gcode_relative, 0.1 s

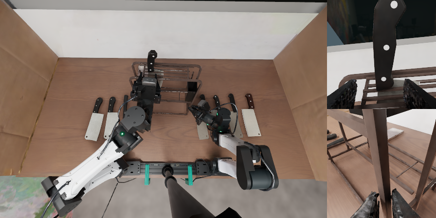R 312 -124 136, 65 72 -26, 74 -67 0, 11. L 307 87 438, 99 -8 12, -7 -99 -9, 49. Camera -8 39 895, 38 -1 -93, 0 -100 1

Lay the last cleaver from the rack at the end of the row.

T1 G91 G1 X0.0 Y0.0 Z0.0 A0.0 B0.0 C0.0 S0.0
T2 G91 G1 X-0.1 Y-2.6 Z0.5 A0.1 B-0.2 C0.2 S49.1
